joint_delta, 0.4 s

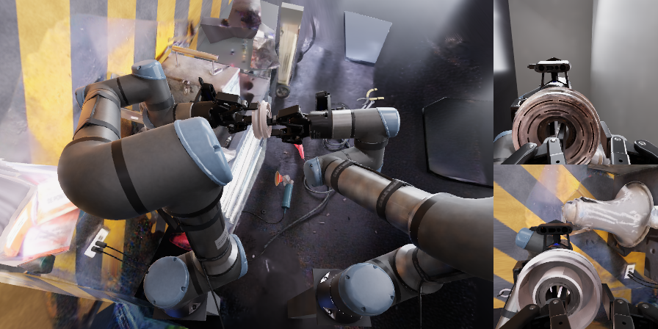R joints -70 -90 -132 14 151 65, 388 0 1244, 9 97 -22, -3 -22 -97, 44. L joints -65 -100 -101 -183 33 110, 391 37 1299, -10 -97 22, 3 22 97, 43. Camera -85 48 1814, 52 1 -85, 3 -100 0

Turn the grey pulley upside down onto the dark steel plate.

R501500500499499499459 L500500500500500500465
